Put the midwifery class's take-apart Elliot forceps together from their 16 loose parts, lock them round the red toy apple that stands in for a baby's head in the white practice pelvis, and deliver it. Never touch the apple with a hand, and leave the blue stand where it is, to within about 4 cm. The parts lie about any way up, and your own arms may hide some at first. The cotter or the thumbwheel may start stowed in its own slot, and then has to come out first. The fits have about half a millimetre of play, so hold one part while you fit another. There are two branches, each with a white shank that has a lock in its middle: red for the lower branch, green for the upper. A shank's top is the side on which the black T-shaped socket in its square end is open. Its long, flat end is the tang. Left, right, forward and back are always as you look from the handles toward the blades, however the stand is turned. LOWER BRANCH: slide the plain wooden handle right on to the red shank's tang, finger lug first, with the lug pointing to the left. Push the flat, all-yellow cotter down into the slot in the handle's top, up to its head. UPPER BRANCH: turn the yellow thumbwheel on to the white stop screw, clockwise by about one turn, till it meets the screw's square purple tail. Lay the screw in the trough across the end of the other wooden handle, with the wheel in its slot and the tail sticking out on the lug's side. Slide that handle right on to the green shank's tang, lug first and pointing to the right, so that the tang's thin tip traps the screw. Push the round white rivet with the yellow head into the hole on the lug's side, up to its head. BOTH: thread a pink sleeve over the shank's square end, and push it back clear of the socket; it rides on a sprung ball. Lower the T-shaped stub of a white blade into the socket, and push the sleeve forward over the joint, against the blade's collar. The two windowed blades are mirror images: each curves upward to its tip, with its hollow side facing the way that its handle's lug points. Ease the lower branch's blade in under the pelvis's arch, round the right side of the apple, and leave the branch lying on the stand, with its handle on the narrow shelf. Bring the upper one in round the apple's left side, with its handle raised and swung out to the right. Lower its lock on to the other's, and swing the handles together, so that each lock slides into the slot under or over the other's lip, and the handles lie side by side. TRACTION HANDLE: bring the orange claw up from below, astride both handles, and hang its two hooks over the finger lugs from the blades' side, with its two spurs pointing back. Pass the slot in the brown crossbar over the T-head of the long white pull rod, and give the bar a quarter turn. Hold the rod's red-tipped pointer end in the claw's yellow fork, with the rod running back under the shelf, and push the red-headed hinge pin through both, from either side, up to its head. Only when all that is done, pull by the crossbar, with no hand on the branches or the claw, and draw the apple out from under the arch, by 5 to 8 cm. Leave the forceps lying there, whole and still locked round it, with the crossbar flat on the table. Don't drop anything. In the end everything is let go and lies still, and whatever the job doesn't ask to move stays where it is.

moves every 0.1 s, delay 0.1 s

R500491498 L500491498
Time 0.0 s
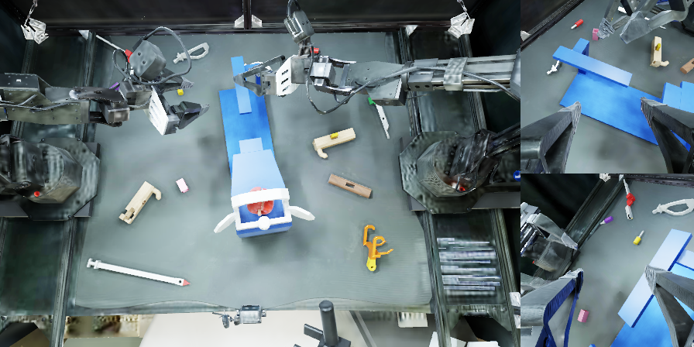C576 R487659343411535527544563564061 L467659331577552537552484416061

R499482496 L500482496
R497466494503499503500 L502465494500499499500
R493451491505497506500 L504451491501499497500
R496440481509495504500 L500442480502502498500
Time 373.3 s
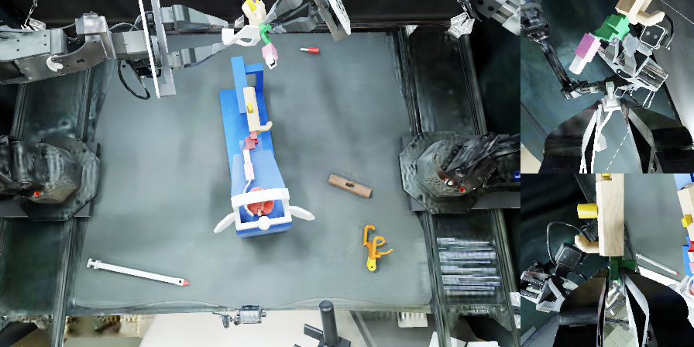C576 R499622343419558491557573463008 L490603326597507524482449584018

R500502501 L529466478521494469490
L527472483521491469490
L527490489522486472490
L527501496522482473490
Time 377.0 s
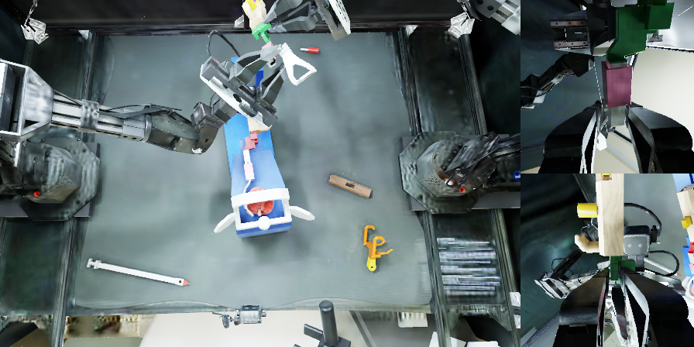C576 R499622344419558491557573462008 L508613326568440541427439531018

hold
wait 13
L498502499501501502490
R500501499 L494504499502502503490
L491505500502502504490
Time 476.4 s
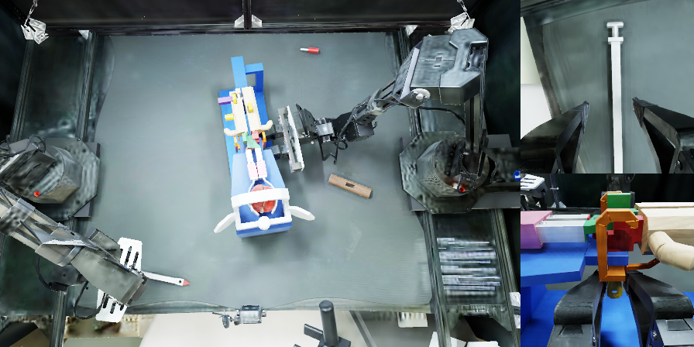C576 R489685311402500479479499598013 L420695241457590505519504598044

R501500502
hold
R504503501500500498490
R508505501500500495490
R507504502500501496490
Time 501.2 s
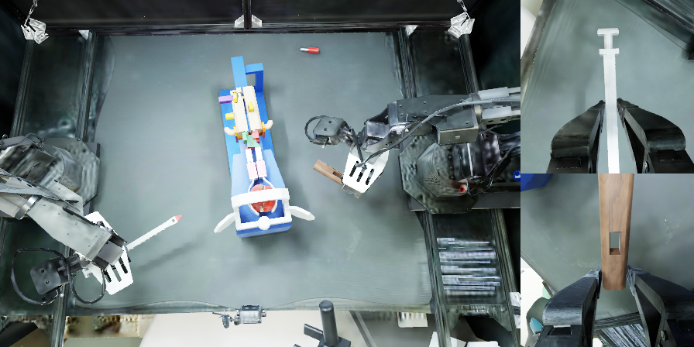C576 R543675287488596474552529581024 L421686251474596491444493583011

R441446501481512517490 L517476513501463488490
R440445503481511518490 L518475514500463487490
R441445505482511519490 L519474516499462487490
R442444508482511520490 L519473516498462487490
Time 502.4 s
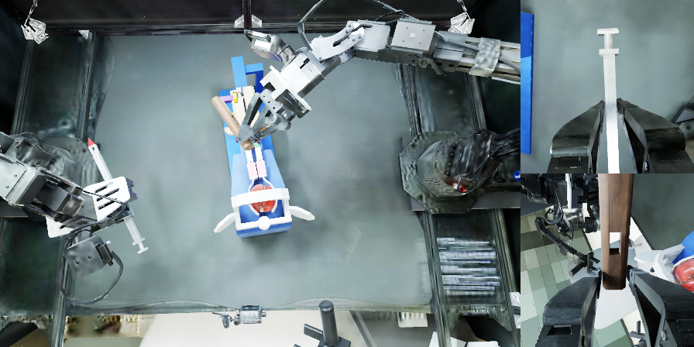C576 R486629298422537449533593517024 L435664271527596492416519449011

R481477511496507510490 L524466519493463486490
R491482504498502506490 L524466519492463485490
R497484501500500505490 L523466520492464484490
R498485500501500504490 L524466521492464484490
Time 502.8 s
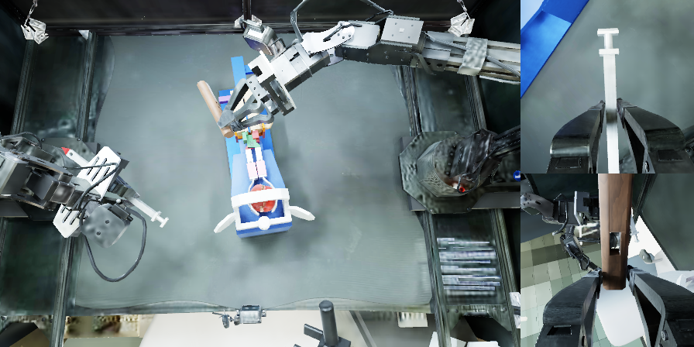C576 R482627300417531453530595510024 L440657277539592500446523419011

R498490500501500503490 L523466521491464484490
R498496500500499502490 L523467521491464484490
R499495500 L523467521490465483490
R500493499 L523467520489466482490
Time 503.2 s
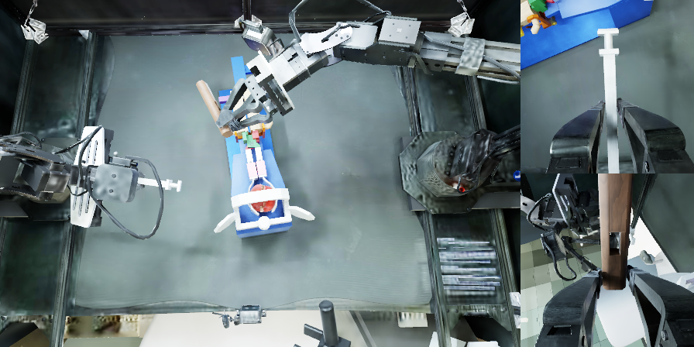C576 R481628301417531453530595509024 L445650284549586512492518402011

R500491499 L523468520488467483490
R500491499 L524468520488469483490
R501491499 L526470520491474485490
R501490499 L527472520493479487490
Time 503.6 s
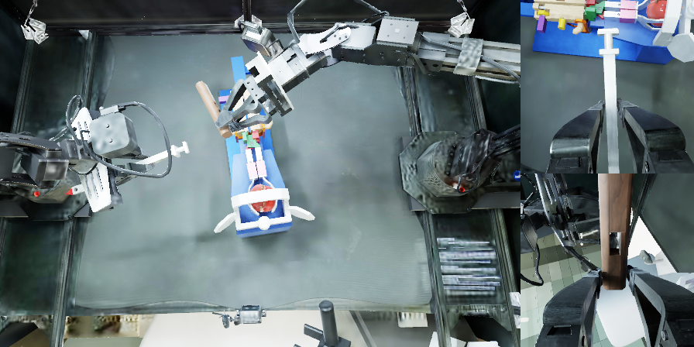C576 R481629301417531453530595509024 L452642292556579524539501408011

R501490499 L527476517496488491490
R501490499 L528478515499495493490
R501490499 L520483508500498495490
R500490500 L513486503500500496490
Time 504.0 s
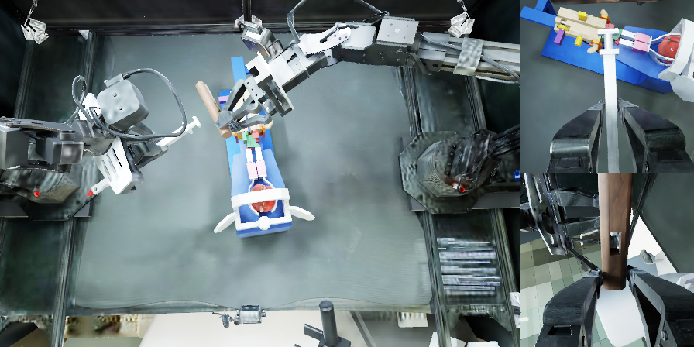C576 R481628300417531453530595509024 L458638298557577528549496413011

R500491500 L508488500500501496490
R500492501 L507489500500501496490
R500492501 L506488501500500496490
R500492501 L506489501500500497490
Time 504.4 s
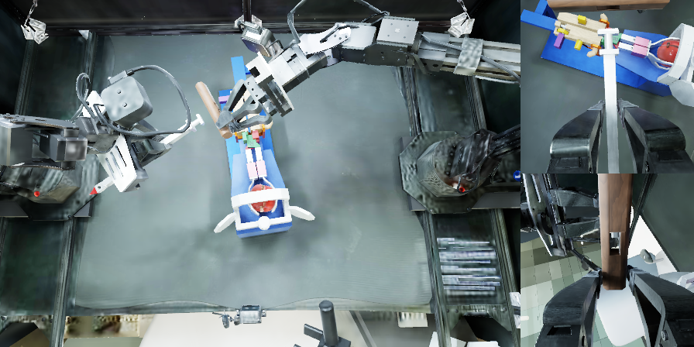C576 R481628300417531453530595509024 L459638297558577528548495413011

R500493500 L506489501501500496490
R500492501 L506489501501500496490
R500493501 L506488501501500496490
R500494501 L506489501500500497490
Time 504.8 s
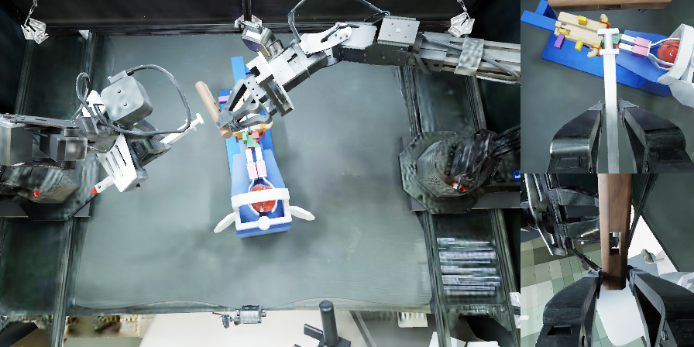C576 R481628300417530453529595510024 L459638297558577528548496412011

R500494501 L506489501500500496490
R500495500 L506489500500500496490
R500495501 L506489501501500496490
R500495501 L506489501501500496490
R500495500 L506489501501500497490
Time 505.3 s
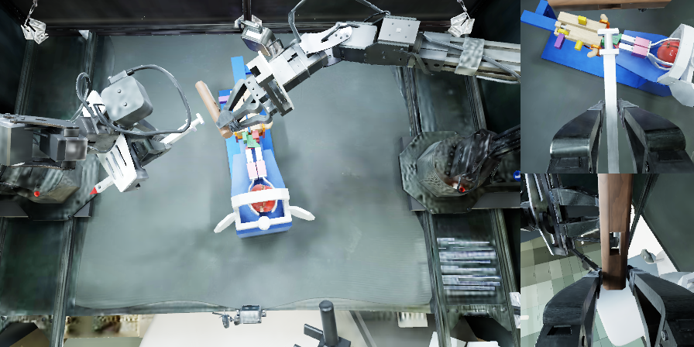C576 R481628300417530453529595510024 L459638297558577528548496413011

R500496501 L506489501500500497490
R500496501 L506489501500500496490
R500496501 L506489501500500496490
R500496501 L506488501500500496490
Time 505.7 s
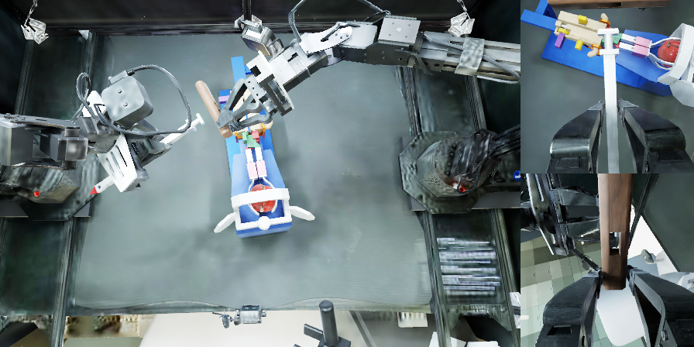C576 R481627300417530453529595510024 L459638297557577528548496413011

R500496501 L506489501501500496490
R500496500 L506489501500500496490
R500496500 L509484501500500496490
R499497500 L511479502500500496490
R500498500 L510480503501500496490
L508484502501500497490
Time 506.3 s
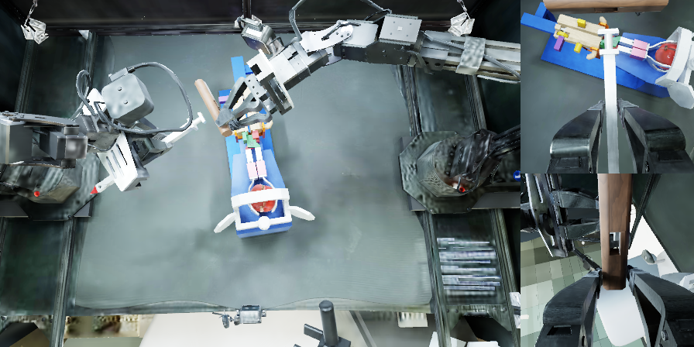C576 R481627300417529453528595510024 L460636297558577528548495413011

L506488501501500497490
L505489501500500496490
L506489501500500496490
L506489501500500496490
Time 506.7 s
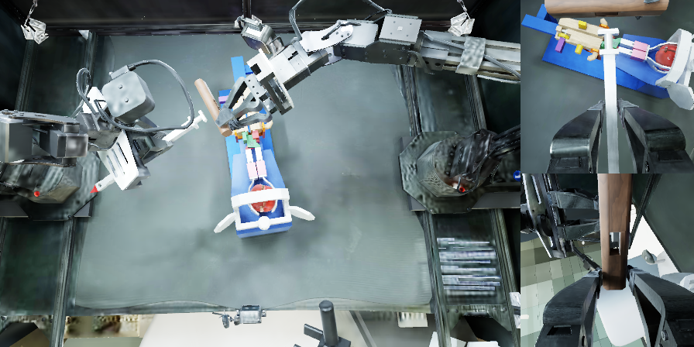C576 R481626300417529453528595510024 L460635298557577528548495413011

L505489501500500496490
L505490501500500496490
L505490501500500496490
L505489501500500496490
L505490502500500497490
L505490501500500497490
L505489502501500496490
L505489501501500496490
L505489501501500496490
L505490501500500497490
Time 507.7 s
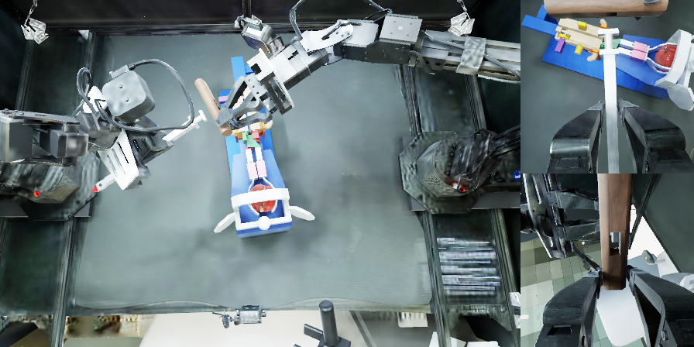C576 R481626301417529453528595510024 L460635298558577528548496413011

L505490501500500497490
L506490505502500495490
L507490509503501494490
L506491509503500495490
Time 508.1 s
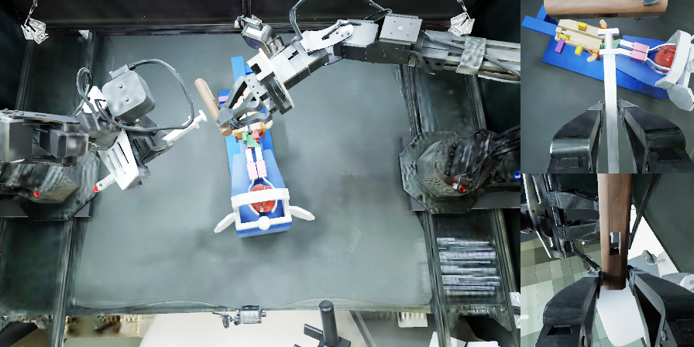C576 R481626301417529453528595510024 L460635298558576528548496412011

L504491507502500496490
L505489502501500496490
L508489500500500496490
L507489500500500496490
L507489501500500496490
L507488501500500496490
L506489501500500496490
L506489501500500496490
L506489501500500496490
L506489501500500496490
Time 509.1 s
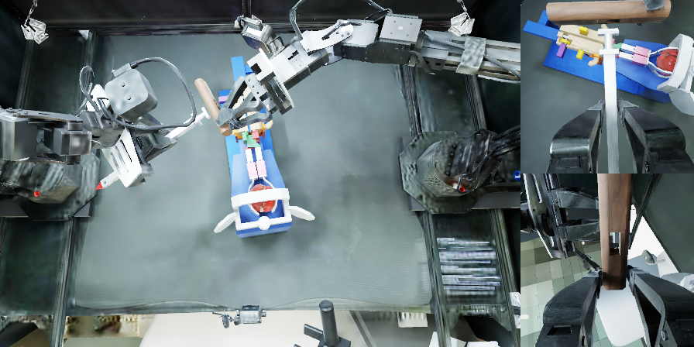C576 R481626301417529453528595510024 L461635299559575529548496412011

L506489501500500496490
L506488501500500496490
L506489501500500497490
L506489501501500497490
L506488501501500496490
L506488501500500496490
L506488501501500496490
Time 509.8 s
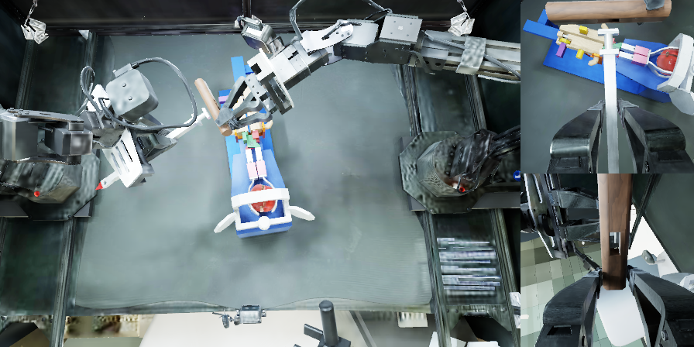C576 R481626301417529453528595510024 L461636299559576529548496412011

L506488501500500496490
L507485502500501495490
L507483503500501495490
L507483503500501495490
L506484502500500495490
L506485502501500495490
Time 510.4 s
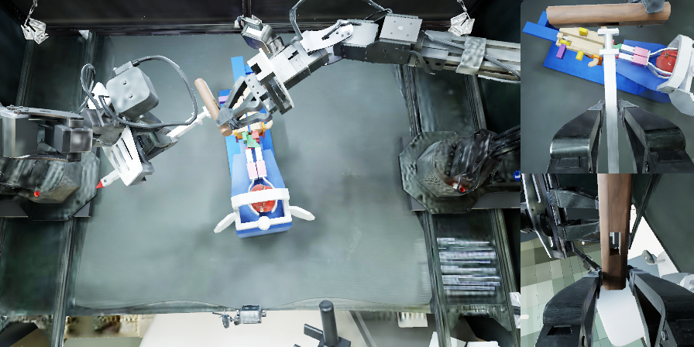C576 R481626301417529453528595510024 L462635299559576528547496412011

L505485501501500495490
L506485501500500495490
L505486501500500495490
L505486501500500496490
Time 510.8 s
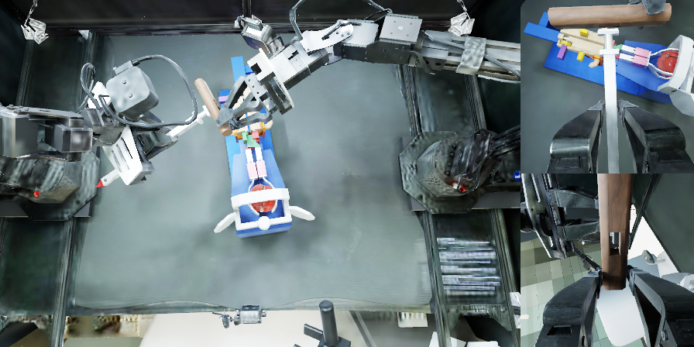C576 R481626301417529453528595510024 L462635299559575528548496412011

L505485500500501495490
L505486500500500495490
L505486501500500495490
L505486501500500496490
L505486501500500496490
L505486501500500495490
L505487501501500496490
L505486501501500496490
L505487501501500496490
L505487502500500495490
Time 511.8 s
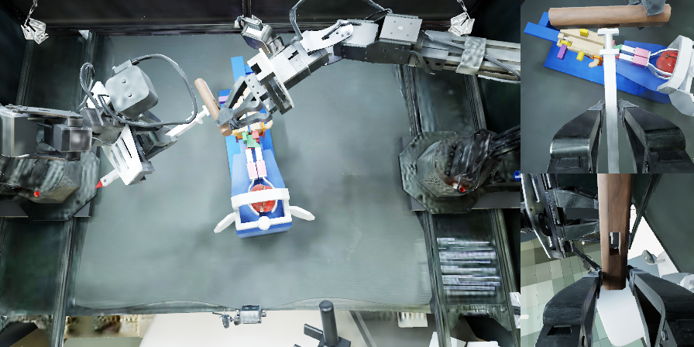C576 R481626301417529453528595510024 L462635300559576529548496412011

L505487501500501495490
L506486501500501495490
L506485501501500496490
L507484502501500496490
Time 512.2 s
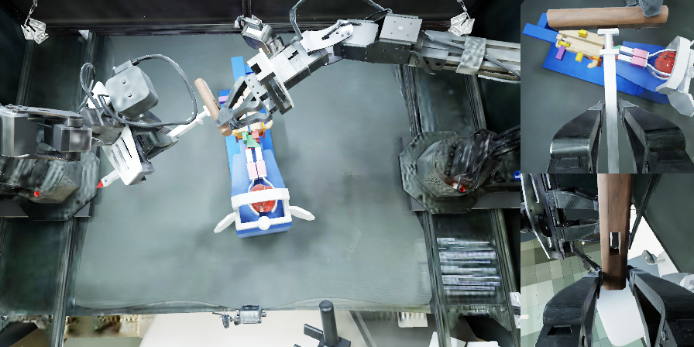C576 R481626301417529453528595510024 L462634299560575528547495412011

L509484503501500496490
L510486504501500496490
L510486504500500496490
L511485505500500496490
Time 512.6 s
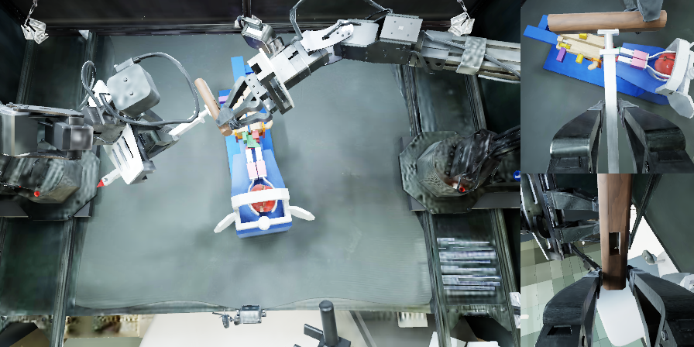C576 R481626301417529453528596510024 L463634300559575528547496412011

L512485504500500496490
L510485504501500495490
L508486503501500495490
L507487502501501496490
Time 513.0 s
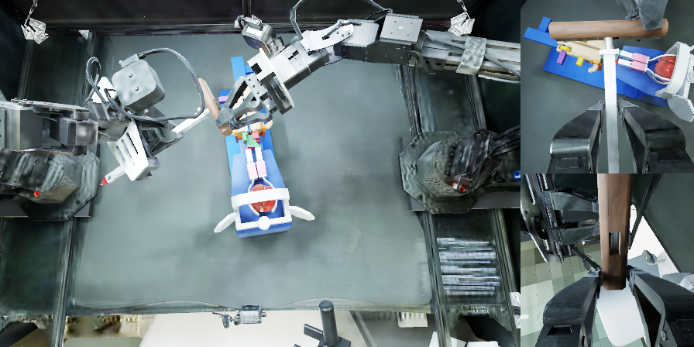C576 R481626301417529453528596510024 L464633301559576528548495412011

L507487502501500496490
L506487502501500496490
L506487501500500495490
L506487501500500495490
L506487502501500495490
L506487502501500496490
L506487501501500496490
L506487501501500496490
L506487501501500496490
L506488502500500496490
L505487502500500496490
L506487501501500496490
L505487502501500495490
L505487502501500495490
L509486503501500496490
L511485505501500496490
L513484506501500496490
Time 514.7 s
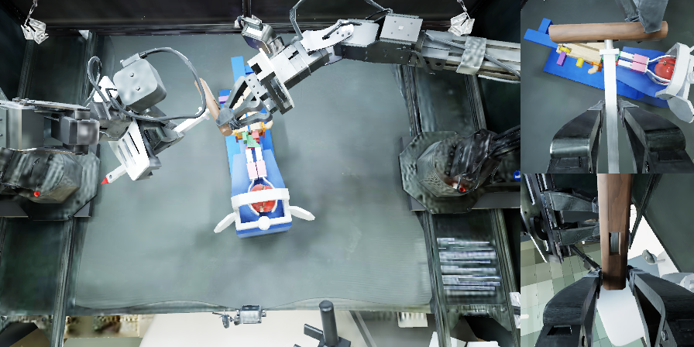C576 R481626300417529453528596510024 L465633301559575528547496412011

L514484506500500496490
L511485504500500495490
L509485503501500495490
L508486502501501495490
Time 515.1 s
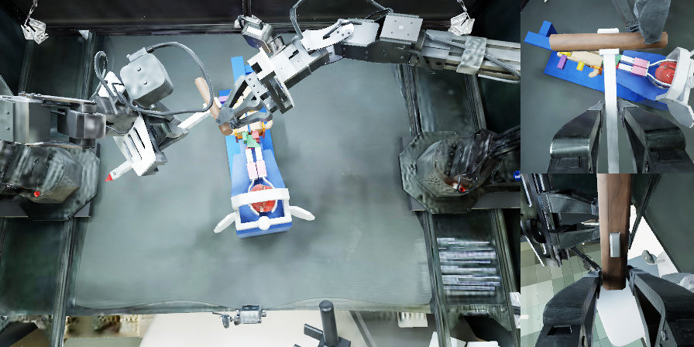C576 R481626301417529453528595510024 L467633302559576528548495412011

L508486502501501495490
L508486502501501495490
L508486502501500495490
L508486502501500495490
L508486502501500495490
L508485502501501495490
L508486502501500495490
L508487502501501495490
L507487502501501495490
L507488502501500496490
L507487502501500495490
L507487502501501495490
L507487502501501495490
L507487502501501495490
L507487502501501495490
L507487502501501496490
L507487502501501496490
L507488502501501495490
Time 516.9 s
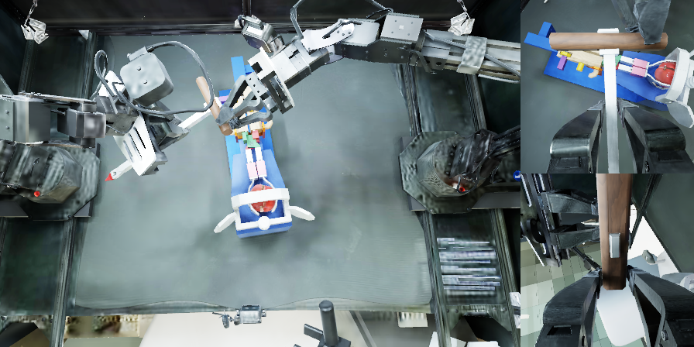C576 R481626301417529453528596510024 L467632302559576528548495412011

L507488502501500495490
L507488502501500495490
L507488502501500496490
L507488502501501496490
L507488502501501496490
L507488502501501496490
L507487502501500495490
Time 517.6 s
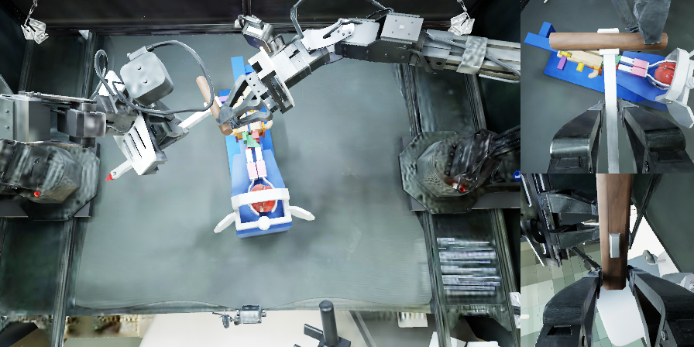C576 R481626301417529453528596510024 L467632302559576528548495412011

R499502499 L507488502501500495490
L507488502501501495490
L507487502495506493490
L507487503489510491490
L507488503482511487490
L506488502477509484490
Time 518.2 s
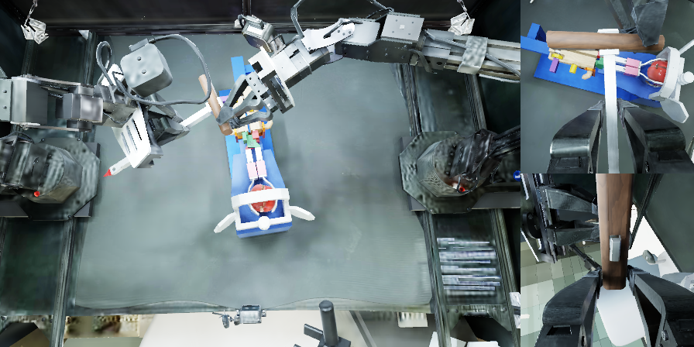C576 R481626301417529453528596509024 L467632303564575513538484409011

R499502499 L506488500473507483490
R499502499 L506487499472506483490
L506487499471506483490
L506486499471505483491
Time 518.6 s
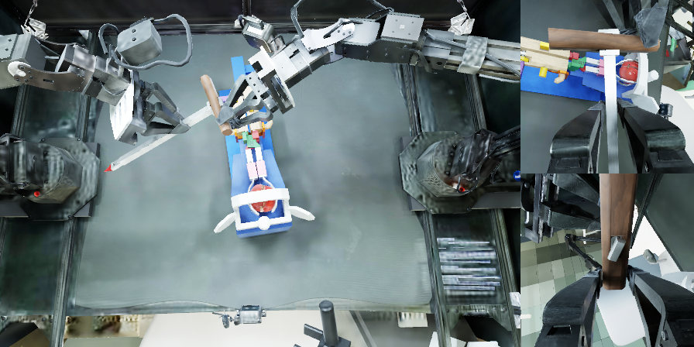C576 R481626301417529452528596509024 L468632302575564484522453415011

R499502500 L505486499470505484491
R499503500 L505486500470505485491
R499503500 L505486500470506485491
R499503500 L504487500470506485491
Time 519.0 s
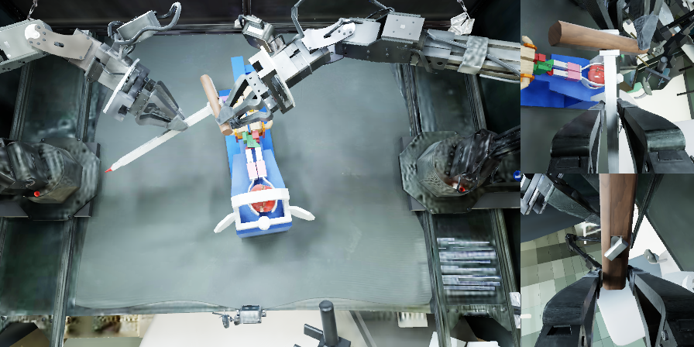C576 R481625301417528452528596509024 L468631302581543459505427432011

R499503500 L504486500470506485491
R499503500 L504486500470506486491
R498503500 L504486501470507486490
R499503500 L503487502470507485491
